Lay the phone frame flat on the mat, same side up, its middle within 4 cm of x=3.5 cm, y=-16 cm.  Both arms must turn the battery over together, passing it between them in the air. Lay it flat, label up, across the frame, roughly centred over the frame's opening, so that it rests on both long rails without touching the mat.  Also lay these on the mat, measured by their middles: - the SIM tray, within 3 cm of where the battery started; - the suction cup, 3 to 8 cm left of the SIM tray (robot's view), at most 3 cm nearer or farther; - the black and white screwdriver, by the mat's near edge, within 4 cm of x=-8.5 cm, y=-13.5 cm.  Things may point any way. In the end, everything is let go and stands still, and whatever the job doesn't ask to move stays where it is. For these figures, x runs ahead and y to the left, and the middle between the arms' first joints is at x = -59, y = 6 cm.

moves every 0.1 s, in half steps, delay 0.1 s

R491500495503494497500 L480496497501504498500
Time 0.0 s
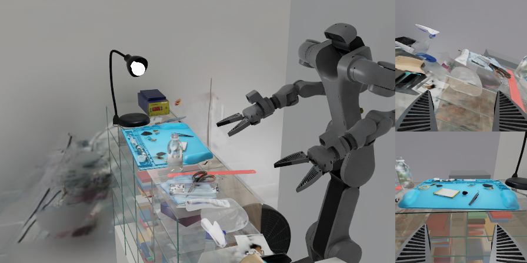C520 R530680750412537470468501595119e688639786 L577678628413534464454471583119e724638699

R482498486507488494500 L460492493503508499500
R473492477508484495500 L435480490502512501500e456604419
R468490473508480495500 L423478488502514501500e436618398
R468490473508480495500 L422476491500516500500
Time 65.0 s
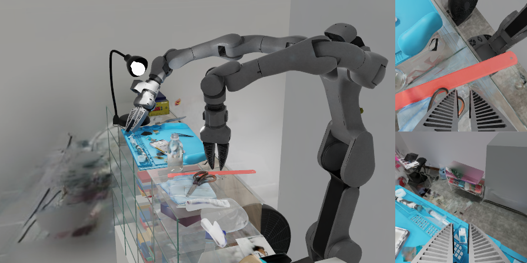C520 R430679744462568437424515563027e545609801 L523678647505597522597501475022e595564630

hold
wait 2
R499504502498500499491
R500508504496502499491
R503510499
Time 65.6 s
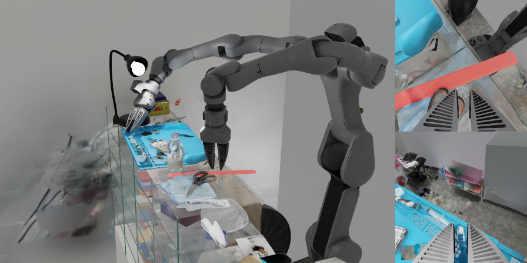C520 R430680746462568438424515563020e545610801 L523678647505597522597501475022e595564630

R502506494
R500506494
R500506496
R498504495
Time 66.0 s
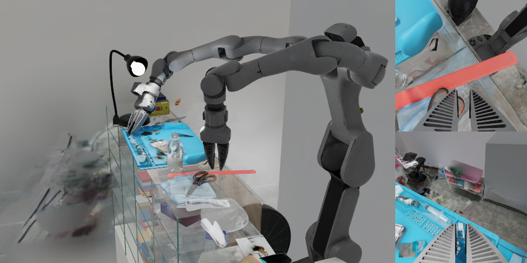C520 R430683746462568438424515563017e546611801 L523678647505597522597501475022e595564630

R498502493
R500504494
R502504494
R501504496
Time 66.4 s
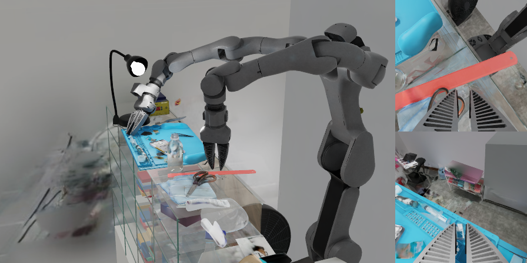C520 R430683746461568437424515563017e546612801 L523678647505597522597501475022e595564630

R503504497
R503504497
R503502497
hold
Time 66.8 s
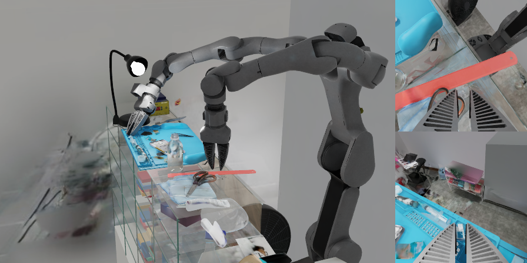C520 R430683745461567437424516563017e546612801 L523678647505597522597501475022e595564630

hold
hold
hold
R500500500498500499491
R500500500498500499491
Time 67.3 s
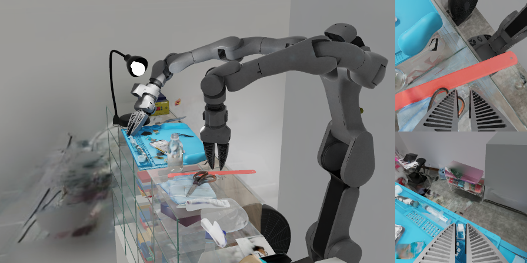C520 R430684745461567437424516563012e546612801 L523678647505597522597501475022e595564630

hold
hold
hold
hold
hold
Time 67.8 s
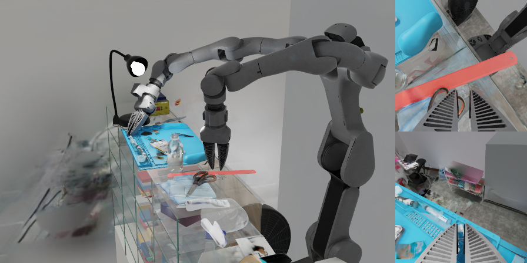C520 R430683745462567437424516563012e546612801 L523678647505597522597501475022e595564630

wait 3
R500492500
R502484501
R501472503
R501466503
R500460504
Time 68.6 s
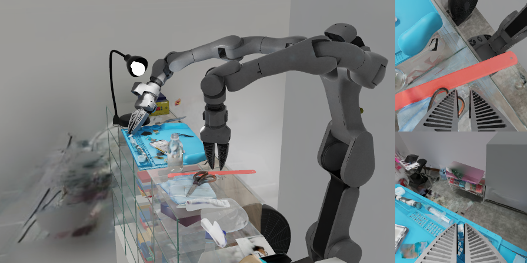C520 R431681745462567436424517563011e546611802 L523678647505597522597501475022e595564630

R503456510
R499468508
R495484507
R495496509
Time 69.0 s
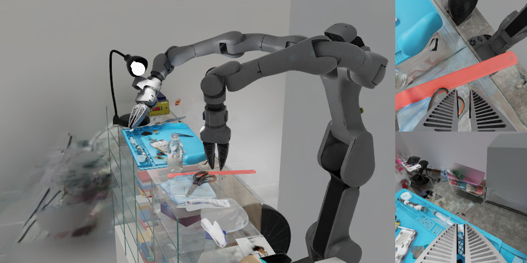C520 R432675745462567436424517563011e547607805 L523678647505597522597501475022e595564630

R495498507
R495498507
R495498507
R496496505
R497498501
hold
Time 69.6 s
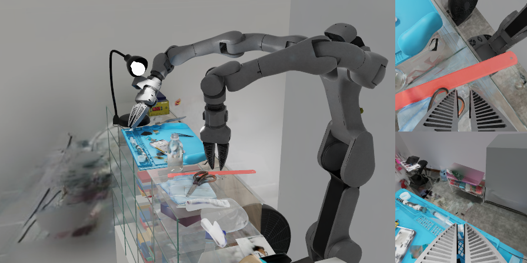C520 R432675745462567436424517563011e547607805 L523678647505597522597501475022e595564630

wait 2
R512498496502494501500 L501510503
R523494490502488501500 L502520507
R542482475499478504500 L503528508
R552480471500470506500 L503530508501502498500
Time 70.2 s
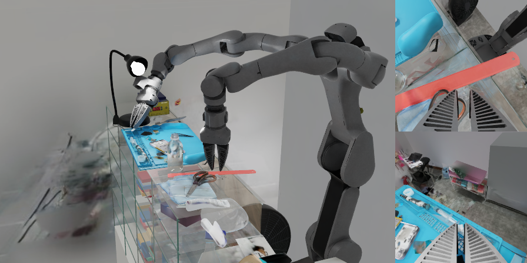C520 R436675744466568435419515557011e547606806 L523681648505597523597501475022e595565631

R562478468500466506500 L503526503e487506517
R565476465500464506500 L502522501e488502519
R540482475500478504500 L497506503
R542484475500476504500 L497502503
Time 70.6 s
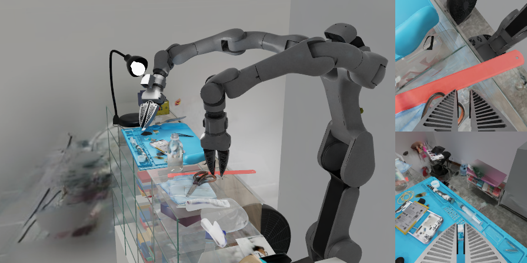C520 R447672738478568430409512539011e549604808 L523685648506597523597500474022e593566632

R559486469500468506500 L499506502
R542490475499478504500 L499506502
R541494477499476504500 L501506503
R558496473502468505500 L501506503e494496515
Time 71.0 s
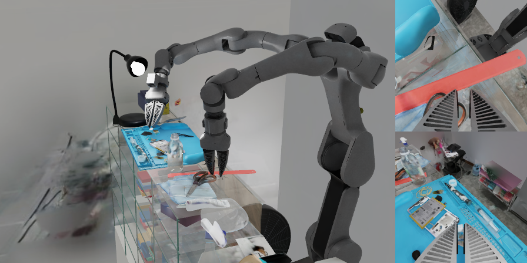C520 R455670734487567427404509525011e549604808 L523685648505597523597501474022e593566633

R571504467502462505500 L501504503500500500483e495494518
R572504463500462504500 L499498502497502501483
R569512465502462507500 L501500503500500500494
R571518467502460505500
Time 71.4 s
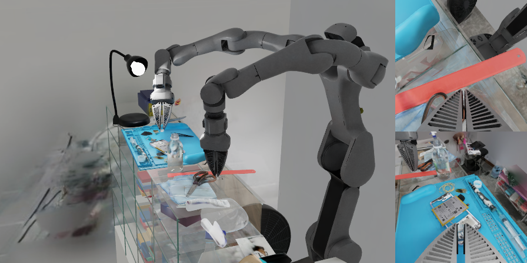C520 R467671729502569427400505501011e548604807 L523686648505597522597501474003e592565635

R574518469502460505500e490518481 L508500501
R571518467502462505500 L515498499
R570524469501466503500 L516480498e510476506
R565524471501468503500 L508460495e512470509
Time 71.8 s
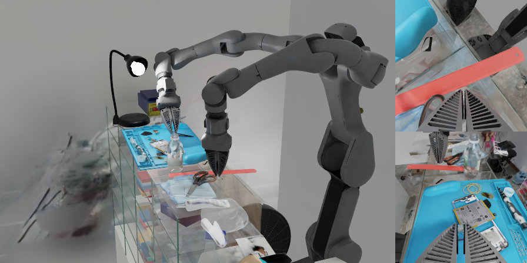C520 R481674723518571432403501476011e546606804 L525685648506597523597500475003e593564634

R545532477499480502500 L498446499
R523530479497490501500 L500446500
R511526487 L502466501
R508522495 L499486502
